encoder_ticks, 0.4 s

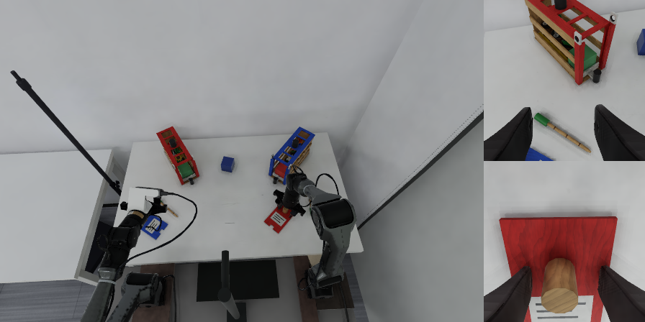R joints 12 103 -54 7 49 51, 273 -218 20, -8 6 -99, -70 -71 1, 50. L joints -6 44 -33 1 28 0, 258 276 227, 83 -4 -56, -9 -99 -7, 46. Camera -150 -37 1032, 56 -1 -83, -4 -100 -2
2188,3225,1431,2125,2606,2630,50,1976,2544,1671,2054,2363,2045,46

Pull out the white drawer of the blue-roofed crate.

2172,3142,1377,2115,2684,2617,50,1867,2650,1664,2072,2277,2027,45
